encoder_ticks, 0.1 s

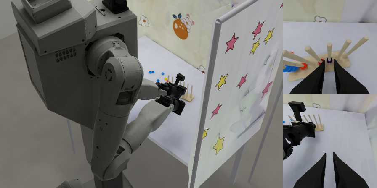R joints 20 -6 23 109 0 -41 -4, 437 -15 148, 69 26 -67, 35 -94 -1, 19. L joints -3 7 -20 -78 24 14 -30, 580 158 41, 80 16 -57, 20 -98 1, 23. Torso joints -135. Base. Camera -471 -1095 1563, 38 62 -69, 85 -53 0
2273,1984,2305,3292,2050,1582,2007,19,2017,2132,1822,1157,2321,2203,1711,23,-135,0,0,2048

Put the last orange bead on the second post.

2273,1984,2305,3292,2050,1582,2007,20,1978,2150,1823,1102,2323,2224,1713,24,-135,0,0,2048
